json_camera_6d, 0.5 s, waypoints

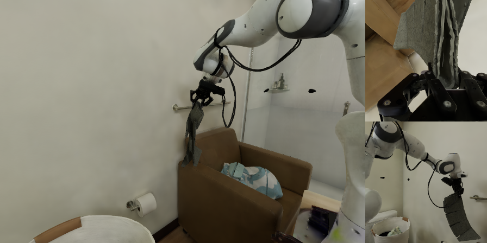R 77 -78 927, -35 81 48, -94 -28 -20, 36. Camera 458, 1 -97 -24
{"arm": {"position": [0.077, -0.078, 0.927], "rotation": [0.027, 0.518, -0.855, -0.937, -0.284, -0.202], "gripper": 0.036}}

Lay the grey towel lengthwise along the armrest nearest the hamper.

{"arm": {"position": [0.056, -0.031, 0.993], "rotation": [-0.372, 0.352, -0.859, -0.844, -0.513, 0.155], "gripper": 0.000}}
